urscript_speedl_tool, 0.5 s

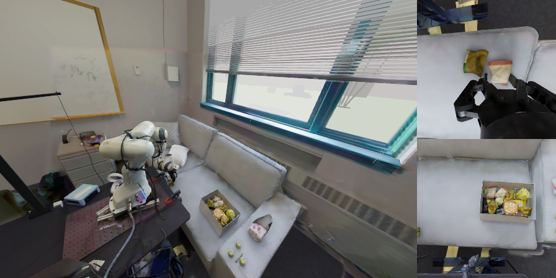R -342 1071 1039, 5 100 -1, -58 4 81, 61. Camera 1075, 3 45 89, 100 -6 0

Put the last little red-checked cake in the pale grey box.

speedl(in_tool([-0.001, 0.001, 0.000, 0.00, 0.00, 0.00]), a=5)
rq_move(65)
